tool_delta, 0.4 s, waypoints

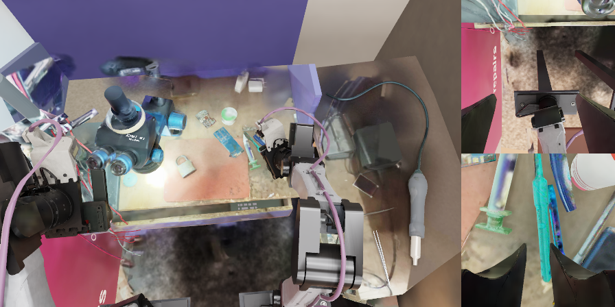R 111 865 351, -34 79 51, 84 1 55, 24. L -276 573 134, -2 89 45, 100 -2 8, 87. Camera 884, -1 91 41, 100 1 0

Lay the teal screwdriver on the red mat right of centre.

R497499504500498502476 L500500500
